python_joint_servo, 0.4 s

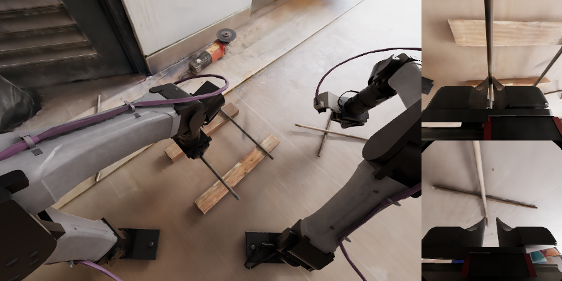R joints -31 130 111 -66 -3 -110, 395 -493 67, 10 0 -100, 98 -18 10, 27. L joints -38 99 73 -58 -9 -80, 252 23 91, 16 6 -98, 67 -74 7, 10. Camera 68 -15 578, 43 0 -90, 3 -100 1
right.servo_j([-0.534, 2.271, 1.933, -1.148, -0.047, -1.919])
right.gripper.move(0.027)
left.servo_j([-0.659, 1.728, 1.267, -1.011, -0.150, -1.398])
left.gripper.move(0.010)

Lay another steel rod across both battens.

right.servo_j([-0.541, 2.270, 1.922, -1.146, -0.061, -1.933])
left.servo_j([-0.669, 1.727, 1.243, -1.014, -0.165, -1.407])
left.gripper.move(0.000)
